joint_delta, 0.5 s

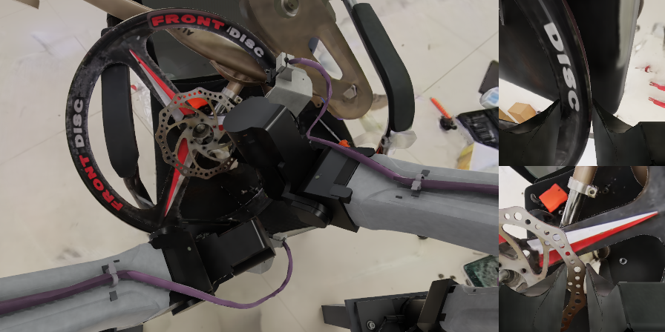R joints 51 93 52 5 37 48, 333 -32 602, 88 13 -47, -6 -93 -37, 19. L joints -69 99 48 -24 -26 30, 186 68 490, 49 -7 -87, -86 9 -49, 30. Camera 57 3 1044, 42 -8 -90, -9 -99 5

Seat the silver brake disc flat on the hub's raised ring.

R499521565404513570481 L486506521504507470470
